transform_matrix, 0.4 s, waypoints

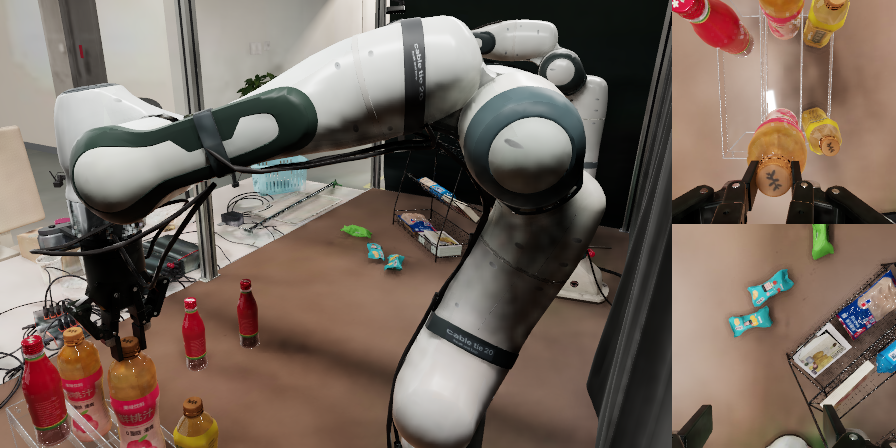R 499 -444 443, -17 -5 -98, 6 -100 4, 88. L 398 718 351, -1 1 -100, -15 -99 -1, 30. Camera -169 1082 762, 49 -80 -35, -85 -53 0
right matrix: 0.984 0.062 -0.166 0.499 0.054 -0.997 -0.051 -0.444 -0.169 0.041 -0.985 0.443; gripper: 0.088
left matrix: 0.989 -0.148 -0.006 0.398 -0.148 -0.989 0.012 0.718 -0.008 -0.011 -1.000 0.351; gripper: 0.030

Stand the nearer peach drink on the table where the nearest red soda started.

left matrix: 0.990 -0.144 -0.002 0.478 -0.144 -0.990 -0.005 0.628 -0.001 0.005 -1.000 0.384; gripper: 0.000
